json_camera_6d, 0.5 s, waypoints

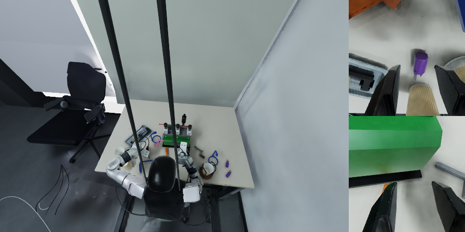R 91 261 1036, 31 -18 93, 95 9 -30, 38. L -286 301 1006, -22 56 80, -22 77 -60, 40. Camera 1026, 2 -63 -77
{"right": {"position": [0.091, 0.261, 1.036], "rotation": [0.024, -0.979, -0.202, 0.950, 0.085, -0.299], "gripper": 0.038}, "left": {"position": [-0.286, 0.301, 1.006], "rotation": [0.949, 0.310, 0.049, -0.221, 0.770, -0.599], "gripper": 0.040}}

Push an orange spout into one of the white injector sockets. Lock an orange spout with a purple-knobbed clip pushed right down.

{"right": {"position": [0.057, 0.269, 1.040], "rotation": [0.334, -0.933, -0.137, 0.888, 0.360, -0.285], "gripper": 0.038}, "left": {"position": [-0.297, 0.304, 1.001], "rotation": [0.909, 0.408, 0.081, -0.270, 0.726, -0.632], "gripper": 0.040}}
